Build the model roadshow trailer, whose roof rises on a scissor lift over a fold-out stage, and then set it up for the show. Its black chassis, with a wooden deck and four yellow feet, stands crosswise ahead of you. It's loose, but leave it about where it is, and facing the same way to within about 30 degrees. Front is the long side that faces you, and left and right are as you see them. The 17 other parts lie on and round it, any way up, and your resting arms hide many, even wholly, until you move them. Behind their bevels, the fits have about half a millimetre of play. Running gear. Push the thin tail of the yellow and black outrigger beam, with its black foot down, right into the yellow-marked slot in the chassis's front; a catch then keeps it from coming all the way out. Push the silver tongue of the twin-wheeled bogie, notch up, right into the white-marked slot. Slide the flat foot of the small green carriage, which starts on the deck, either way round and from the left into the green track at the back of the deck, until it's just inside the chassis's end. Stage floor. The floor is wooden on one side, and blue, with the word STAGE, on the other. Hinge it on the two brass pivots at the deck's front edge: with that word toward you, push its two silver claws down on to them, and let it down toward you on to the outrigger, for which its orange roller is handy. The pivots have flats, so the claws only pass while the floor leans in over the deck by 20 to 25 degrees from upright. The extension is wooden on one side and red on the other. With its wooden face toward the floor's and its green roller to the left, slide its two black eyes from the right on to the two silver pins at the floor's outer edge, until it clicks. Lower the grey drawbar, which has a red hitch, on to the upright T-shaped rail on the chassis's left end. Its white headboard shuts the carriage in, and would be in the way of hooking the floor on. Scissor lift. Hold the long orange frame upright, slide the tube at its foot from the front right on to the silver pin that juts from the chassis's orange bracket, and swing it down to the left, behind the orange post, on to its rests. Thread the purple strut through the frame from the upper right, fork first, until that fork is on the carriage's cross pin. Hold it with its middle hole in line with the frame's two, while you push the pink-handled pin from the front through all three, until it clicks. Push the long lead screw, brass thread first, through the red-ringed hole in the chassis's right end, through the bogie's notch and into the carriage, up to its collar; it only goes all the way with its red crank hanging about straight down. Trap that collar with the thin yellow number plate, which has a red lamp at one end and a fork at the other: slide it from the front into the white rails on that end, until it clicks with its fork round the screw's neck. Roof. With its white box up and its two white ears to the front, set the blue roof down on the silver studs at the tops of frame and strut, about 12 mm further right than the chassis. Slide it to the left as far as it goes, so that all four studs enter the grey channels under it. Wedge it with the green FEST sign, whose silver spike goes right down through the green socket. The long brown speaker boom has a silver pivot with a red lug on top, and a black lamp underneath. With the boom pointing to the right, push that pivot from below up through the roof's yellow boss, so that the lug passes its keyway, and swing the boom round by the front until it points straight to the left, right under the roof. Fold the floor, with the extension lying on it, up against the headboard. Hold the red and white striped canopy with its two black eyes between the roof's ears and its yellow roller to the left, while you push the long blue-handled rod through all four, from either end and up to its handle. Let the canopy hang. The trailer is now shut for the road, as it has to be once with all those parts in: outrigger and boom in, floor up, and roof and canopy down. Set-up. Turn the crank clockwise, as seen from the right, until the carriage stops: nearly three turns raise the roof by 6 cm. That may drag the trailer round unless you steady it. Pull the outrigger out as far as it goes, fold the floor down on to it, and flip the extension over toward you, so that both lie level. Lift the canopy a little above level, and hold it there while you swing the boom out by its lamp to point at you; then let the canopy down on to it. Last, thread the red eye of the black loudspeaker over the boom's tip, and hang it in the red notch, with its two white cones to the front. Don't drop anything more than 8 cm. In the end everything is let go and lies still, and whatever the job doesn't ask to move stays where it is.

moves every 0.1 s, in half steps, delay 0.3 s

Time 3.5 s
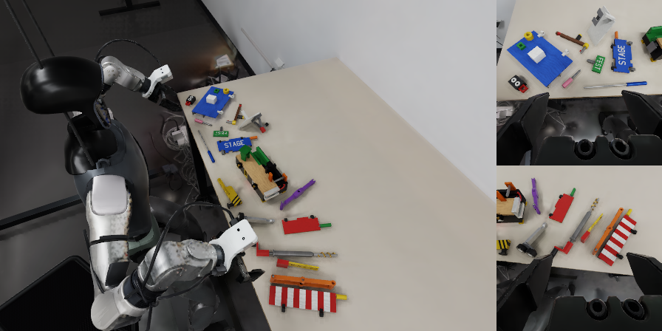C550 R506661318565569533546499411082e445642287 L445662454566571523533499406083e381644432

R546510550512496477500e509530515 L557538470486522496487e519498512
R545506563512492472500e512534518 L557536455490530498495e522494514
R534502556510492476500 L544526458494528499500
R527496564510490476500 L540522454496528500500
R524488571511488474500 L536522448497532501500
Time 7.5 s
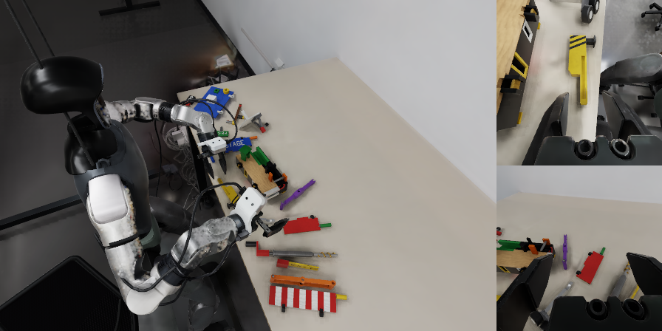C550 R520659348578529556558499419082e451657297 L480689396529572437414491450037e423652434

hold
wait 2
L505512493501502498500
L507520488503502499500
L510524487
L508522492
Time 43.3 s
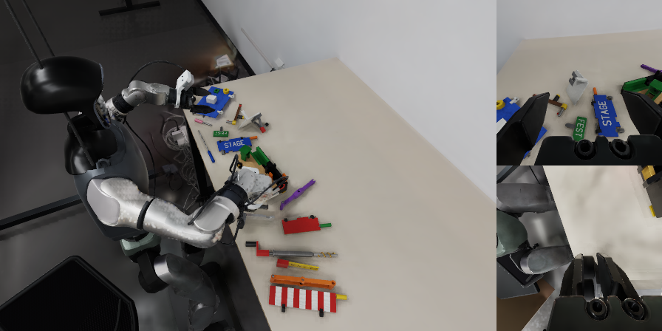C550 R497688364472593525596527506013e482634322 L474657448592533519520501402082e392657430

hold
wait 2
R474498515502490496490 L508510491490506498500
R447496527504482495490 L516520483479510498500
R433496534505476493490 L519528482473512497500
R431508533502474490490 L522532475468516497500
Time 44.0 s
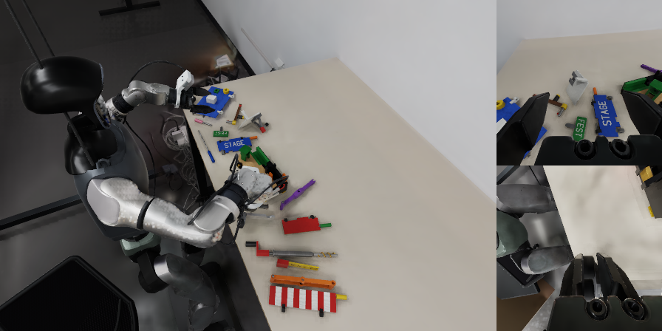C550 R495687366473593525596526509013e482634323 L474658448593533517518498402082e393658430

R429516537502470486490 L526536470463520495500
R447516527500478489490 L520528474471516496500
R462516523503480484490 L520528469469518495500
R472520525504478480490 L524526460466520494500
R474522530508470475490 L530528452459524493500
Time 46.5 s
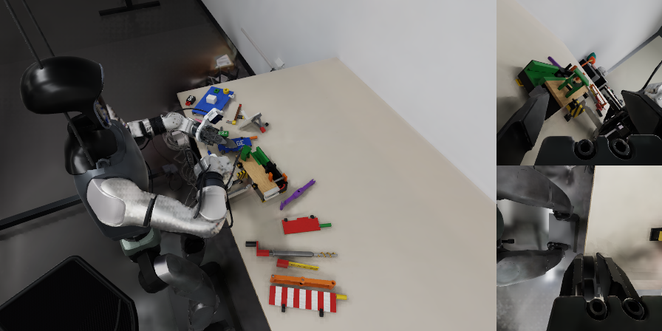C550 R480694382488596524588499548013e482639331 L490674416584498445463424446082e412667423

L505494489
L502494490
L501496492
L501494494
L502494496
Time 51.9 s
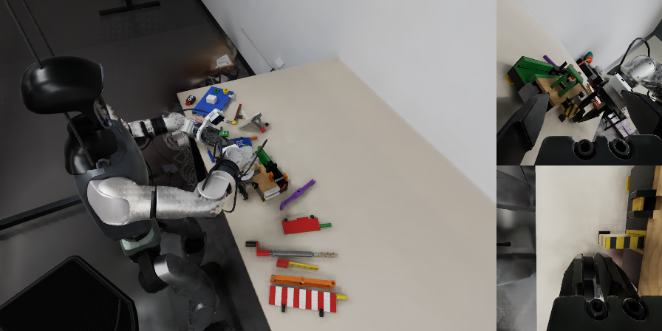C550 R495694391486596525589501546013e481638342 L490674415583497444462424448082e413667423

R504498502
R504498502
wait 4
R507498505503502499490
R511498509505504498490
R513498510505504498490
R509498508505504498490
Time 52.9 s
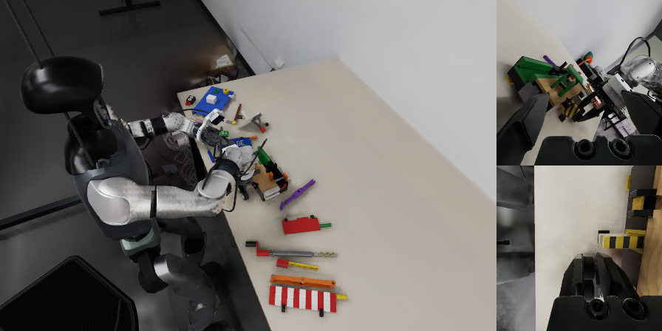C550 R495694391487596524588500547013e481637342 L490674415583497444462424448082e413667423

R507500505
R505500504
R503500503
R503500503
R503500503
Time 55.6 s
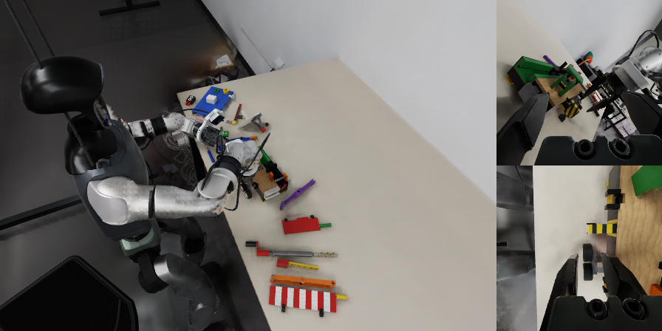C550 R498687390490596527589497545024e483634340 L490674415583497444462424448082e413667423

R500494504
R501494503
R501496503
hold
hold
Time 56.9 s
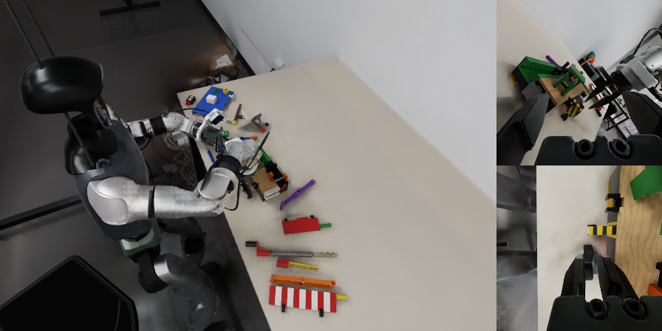C550 R497685389490596527587495549000e483633338 L490674417585503448466427441082e411667424

R477554482501470478500 L482478556536474507500
R485564494500480485500 L480476557539474506500
R497558503500490491500 L478474556539476506500
R502538505 L476470555539474506500
R505520498 L474472554539474506500
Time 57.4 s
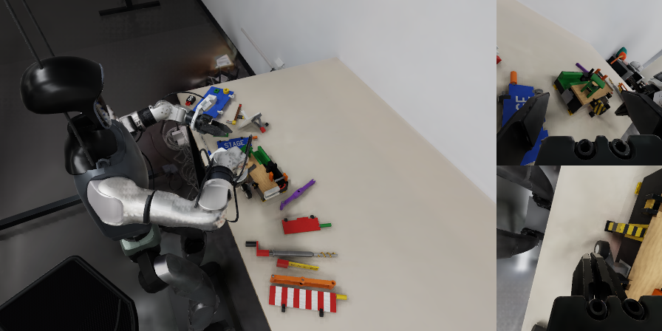C550 R493691385500596527572481567000e483634332 L486671429592521468484445418082e404664427

R502510494 L472468553541474507500
R500508496 L472464553541474505500
R500508496 L472466549539474506500
R500508496 L474468541533478504500
R500506496 L478472536529482504500
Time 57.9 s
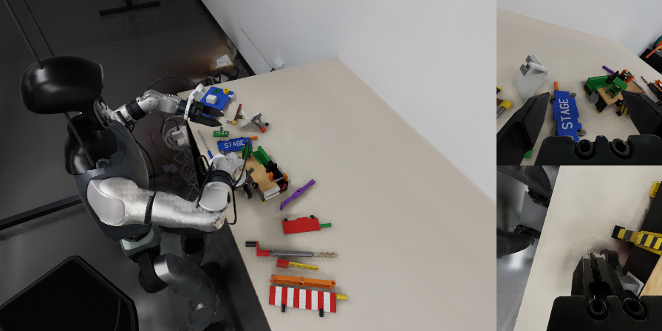C550 R493695386501596527571480568000e483636333 L481665439594532492502471404082e398661429

L484482526519488502500
L488486523515488500500
L486488522514488502500
L485486524514488502500
L486486522514488502500
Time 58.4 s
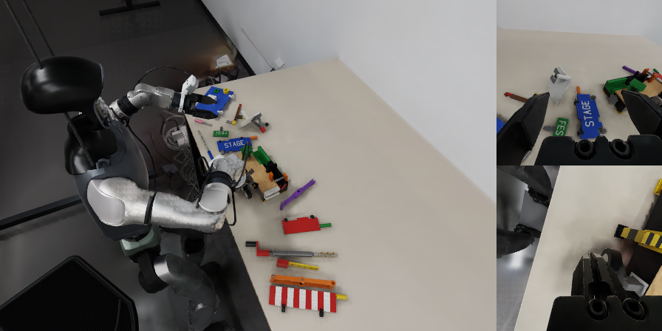C550 R493696386501596527571480568000e483637332 L477661444594533507511488401082e394658430

L488488523514490502500
L486488522514490502500
L488490523514490502500
L490494518508492501500
L494496515506494502500
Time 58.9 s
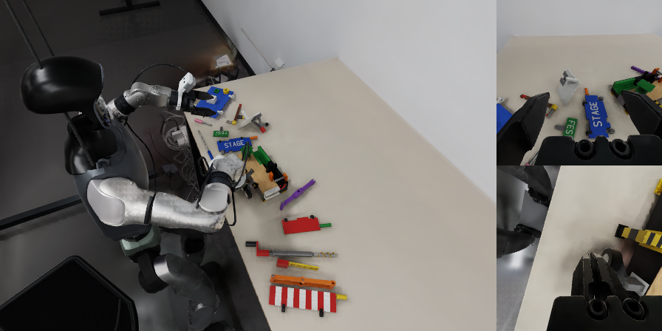C550 R493696386501596527571480568000e483637332 L475658446593533514516497401082e393658430

L494498513504494502500
L495500511
L497498512
L496500509
L497500507
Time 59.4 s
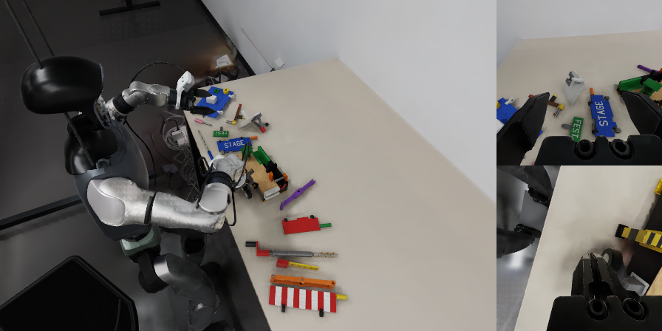C550 R493696386501596527571480568000e483637332 L474657447593533518519500402082e392657430

L498500506
hold
hold
hold
hold
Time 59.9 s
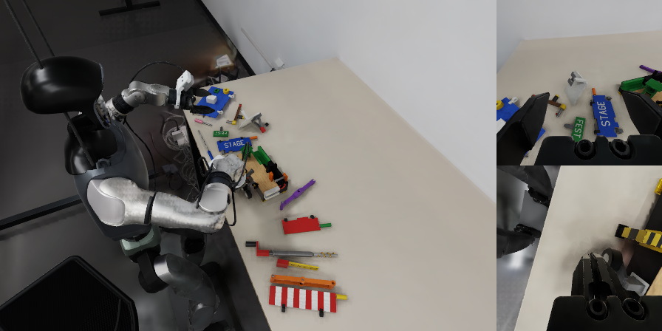C550 R493696386501596527571480568000e483637333 L474657448592533519520501402082e392657430

hold
R507500505
R514498508502498501500
R519498512
R520496515
R521494518
R522492514
R520492513
R515492511
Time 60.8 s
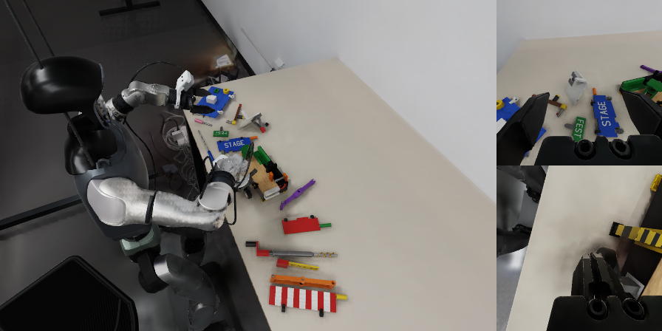C550 R497696387500596527571481568000e482637334 L474657448592533519520501402082e392657430

R515492511
R516492513
R516492513
R510492511
R506492507
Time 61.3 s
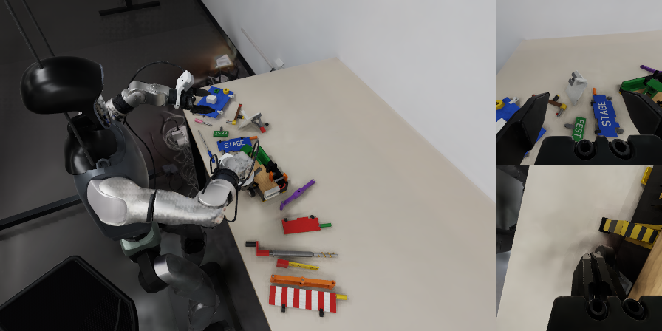C550 R499696388500596527571481568000e482637336 L474657448592533519520501402082e392657430

R504492506
R503492508
R504492506
R504492506
R504494506
R504494506
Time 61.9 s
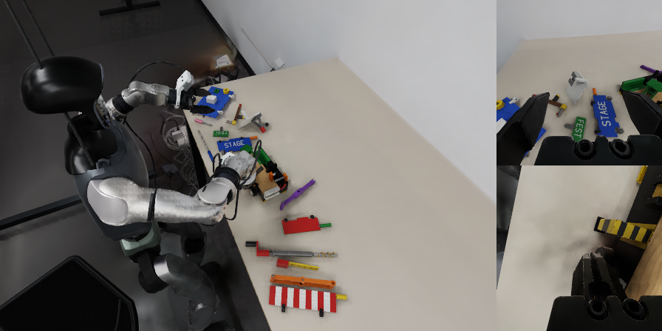C550 R500696389500596526570482569000e482637338 L474657448592533519520501402082e392657430

R502494505
R503496503
R503496503
R503496503
R503496503
R503498503
R504498502
R504498502
hold
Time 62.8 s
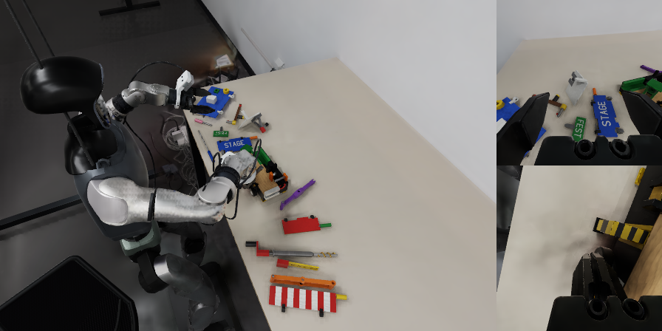C550 R500696389500596526570482569000e482637337 L474657448592533519520501402082e392657430

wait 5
R493492495
R487488490
R486490487
R486484483496500505500
R484474478492500508500
R482484477492500509500
R479502482491498511500
R480514485491498511500
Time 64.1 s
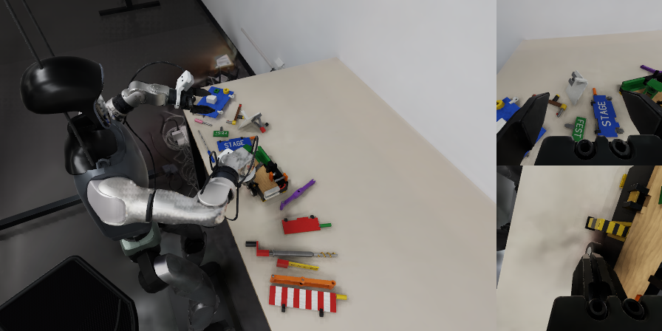C550 R501689389505595530570475567000e483634335 L474657448592533519520501402082e392657430

R483514484492500509500
R482514486492500509500
R484514487492500508500
R488514488494500508500
R491512490496500505500
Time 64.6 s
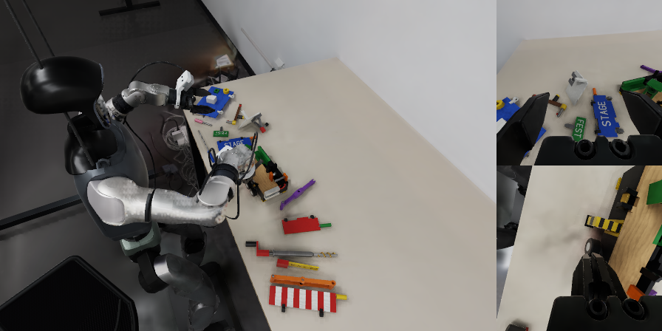C550 R500688388504596529570477568000e483633334 L474657448592533519520501402082e392657430

R494508493
R497504497
R499504497
hold
hold
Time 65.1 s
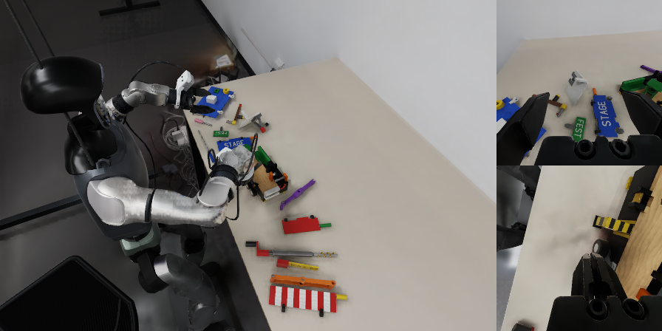C550 R499689387501596527570480568000e483633334 L474657448592533519520501402082e392657430

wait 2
R489484504512512503540
R477468508524524506540
R468456514534532508540
R463452521536530507526
R460460531540526504513
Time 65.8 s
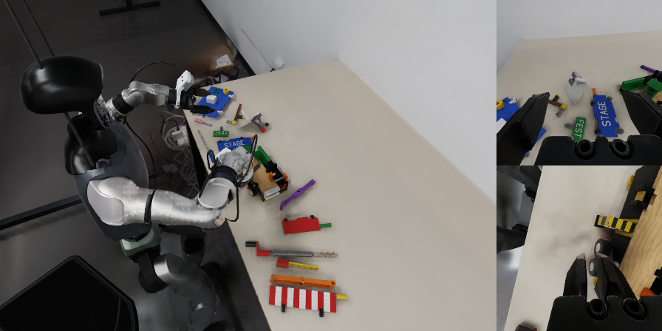C550 R497688386501595531575478563029e483634331 L474657448592533519520501402082e392657430

R463466536541526500500
R468474545544524499500
R472474553546522498500
R480474557546522498500
R484472556546522498500
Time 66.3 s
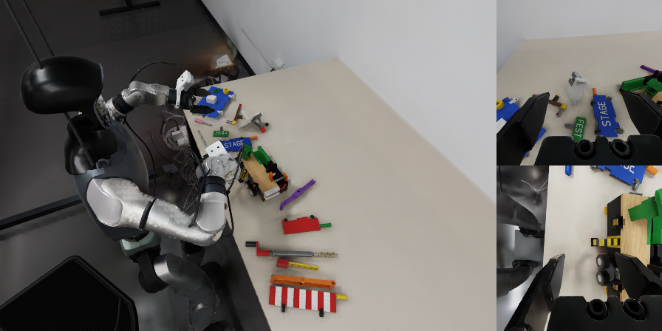C550 R488682393508581558587466535055e480641325 L474657448592533519520501402082e392657430

R490472552543524501500
R494472550542524503500
R499472543541526505500
R503470538541528505500
R510468533539530506500
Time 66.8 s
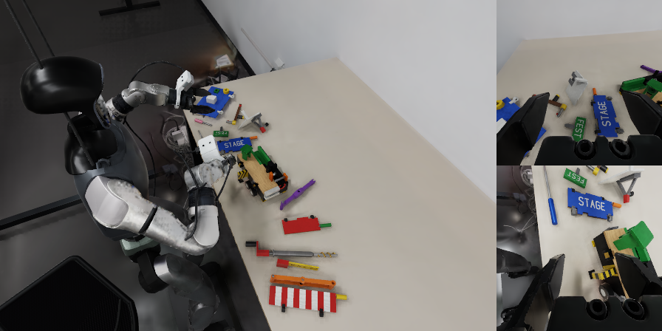C550 R485679403517562577592462510055e475653326 L474657448592533519520501402082e392657430

R512470527538532508500
R518474519535534509500
R520478513533534510500
R524478506531536509500
R526480500530536511500
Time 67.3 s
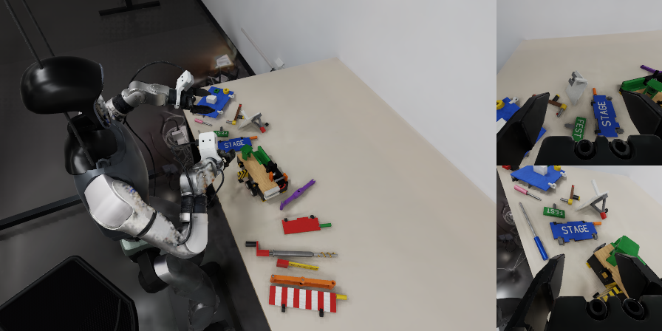C550 R487675410534540585593472475055e466664329 L474657448592533519520501402082e392657430

R525484493528536512500
R522484490524530510500
R518488488518524508500
R513490490515518506500
R509492493513516506500
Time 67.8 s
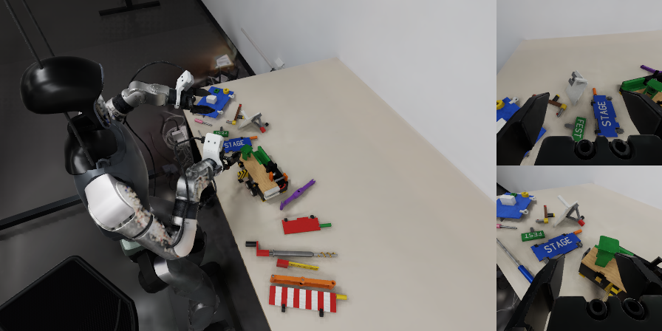C550 R493673408553529580584488448055e458669330 L474657448592533520520501402082e392657430

R507492494511514505500
R505492493511514505500
R505492493511514505500
R499494497507508503500
R495494502
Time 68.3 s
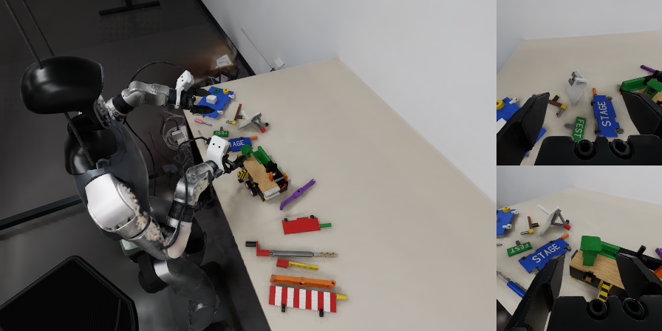C550 R497672406562526574577496436055e454671331 L474657448592533520520501402082e392657430

R491494505
R489494504
R489496506
R489494506
R489496506
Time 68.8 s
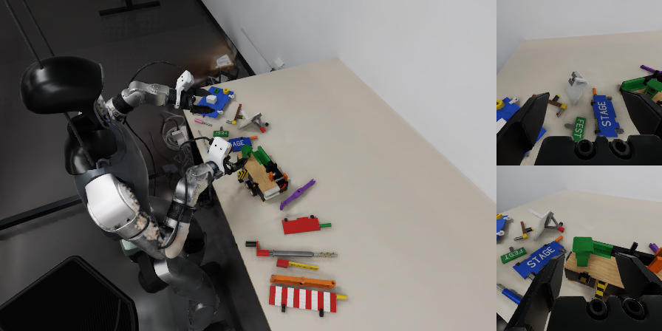C550 R498672405565525572575498434055e453672332 L474657448592533520520501402082e392657430

R492496503
R495500502
hold
hold
hold
hold
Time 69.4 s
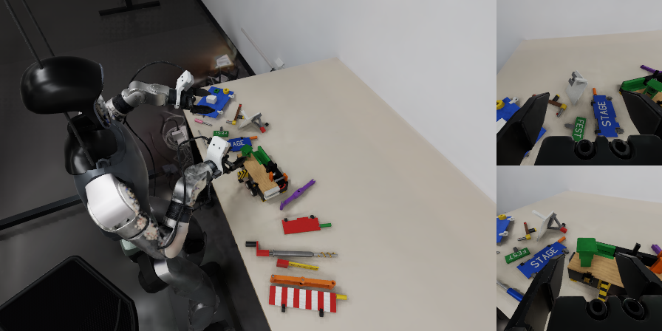C550 R496671406564524573576498435055e453672332 L474657448592533520520501402082e392657430

R513508514500504500500
R525516528500506500500
R524516526
R524514521
R521508522
R522506525
R521506518
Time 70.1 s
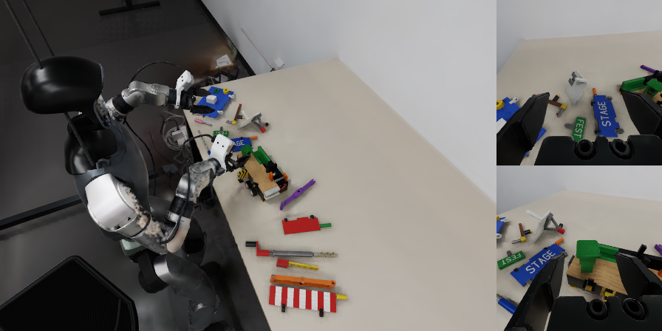C550 R500674410566525571574499432055e454671336 L474657448592533520520501402082e392657430

R515504511
R511500509
R512498512
R513498514
R515500515
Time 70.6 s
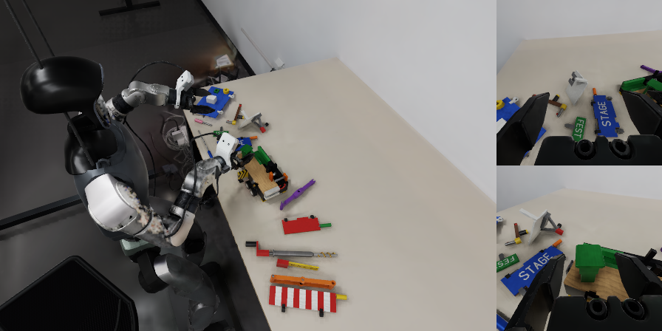C550 R503676413566525571573498432055e455670339 L474657448592533520520501402082e392657430

R514500513
R511498509
R507496505
R503492503
R503492503
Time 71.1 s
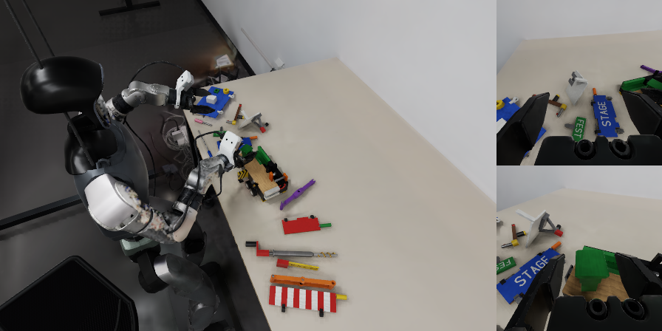C550 R505677415566525571573499432055e456669341 L474657448592533520520501402082e392657430

R503492503
R503492503
R501494503
hold
hold
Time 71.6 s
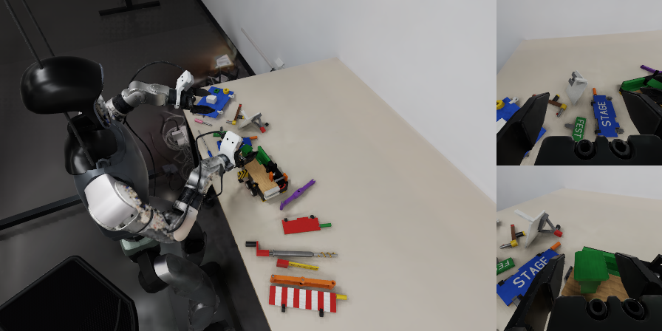C550 R505677415566525571574498432055e456669341 L474657448592533520520501402082e392657430

hold
R500500500500502500460
R500500500500502500460
R500500500500500500460
R501502498500500500470
R501502498500500500470
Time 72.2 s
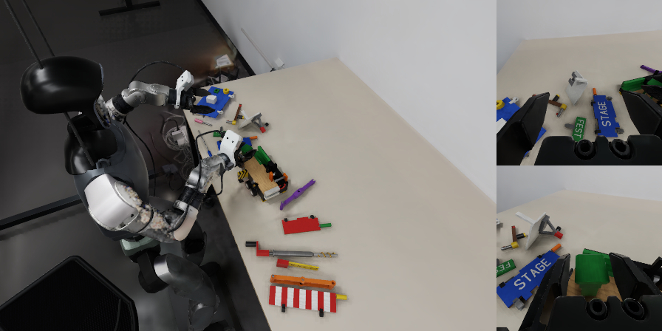C550 R505676416566524571574499432030e457669341 L474657448592533520520501402082e392657430

R501502498500500500470
R501474498
R501446498
R500450500
R497474501
R497496501
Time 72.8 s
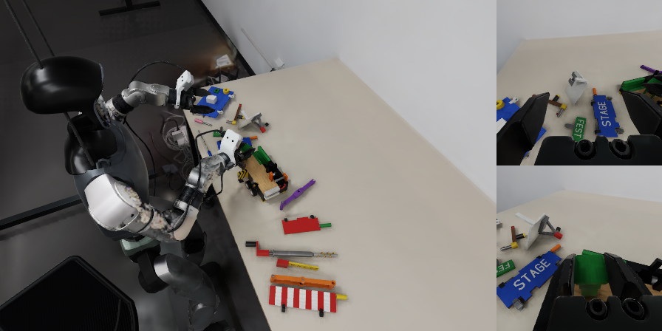C550 R506672415566524571573497432030e457669342 L474657448592533520520501402082e392657430

R497496501
R497496503
R497496503
hold
hold
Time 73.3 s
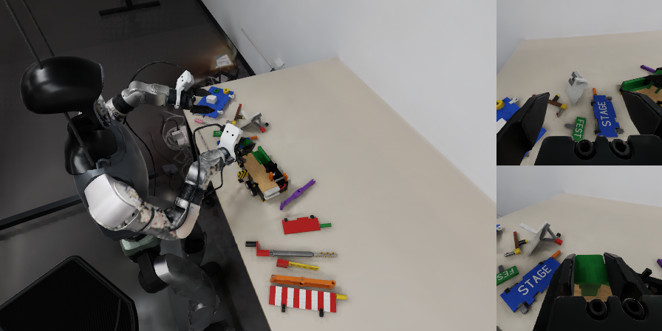C550 R506669415566524571573498432030e459668342 L474657448592533520520501402082e392657430

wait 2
Re523490486
Re546476474
R494502504e561462470
R495510502e559454473
R499508497e562444477
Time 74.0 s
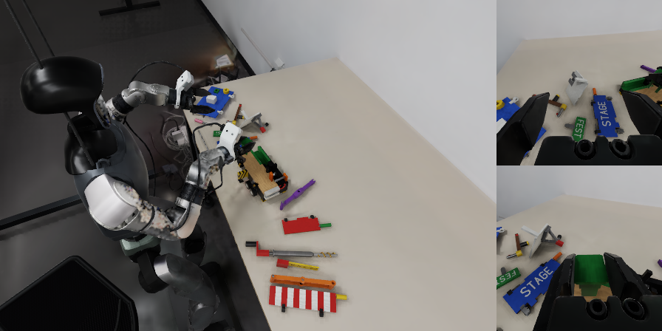C550 R506668416566523571574497432030e463665341 L474657448592533520520501402082e392657430

R508508492498506504490e551448483
R513512486496508505490
R521510481497510503490
R522500484498508499490
R520496489499506497490
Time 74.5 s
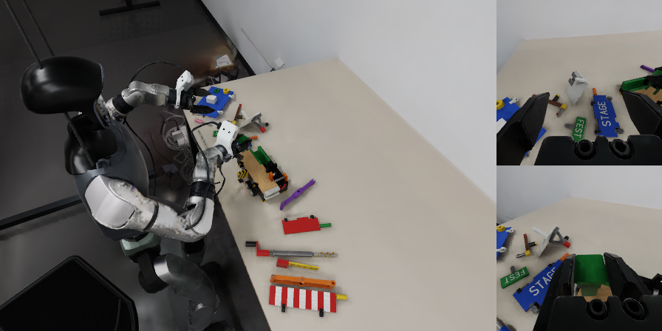C550 R502669418563524574576500435030e471658337 L474657448592533520520501402082e392657430

R511496494
R506498496
hold
hold
hold
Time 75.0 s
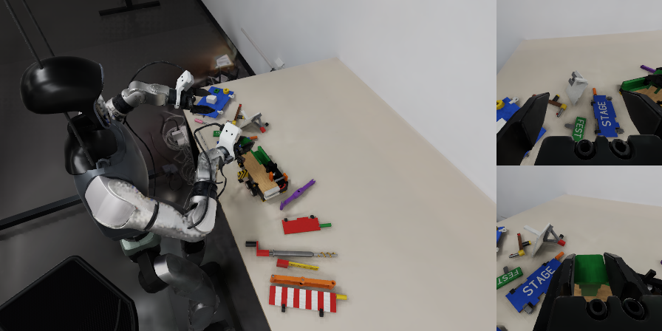C550 R505669416565524572574499433030e473657336 L474657448592533520520501402082e392657430

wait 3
R497486497510502511490
R493474495523506523490
R493462491532508531490
R491462490534508532490
R493458486536506533490
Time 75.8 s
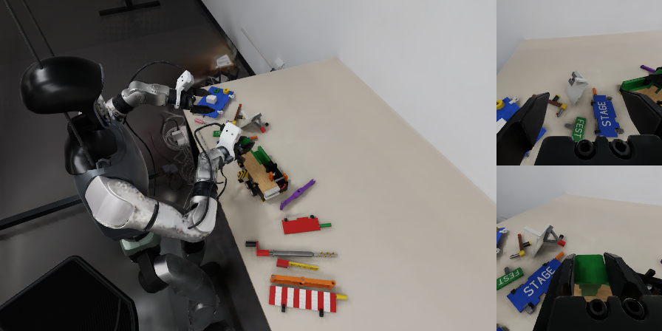C550 R505667416565524572573506432030e473657336 L474657448592533520520501402082e392657430

R496458483536508533490
R498456480537508531490
R501456477537508531490
R504452471537508529490
R506452466537508529490
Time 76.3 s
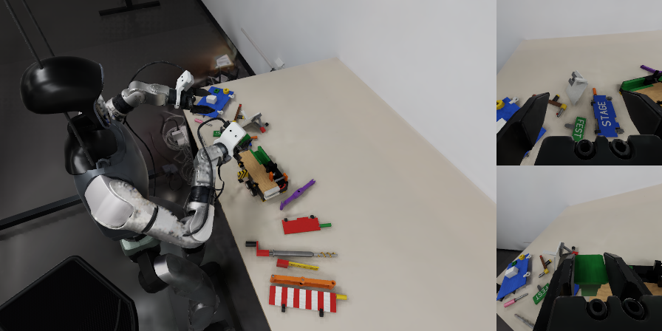C550 R504659412565520574563539433030e471659333 L474657448592533520520501402082e392657430

R508452457537508529490
R507452453538508527490
R509452449538508527490
R507450449539508526490
R504468465527506518490
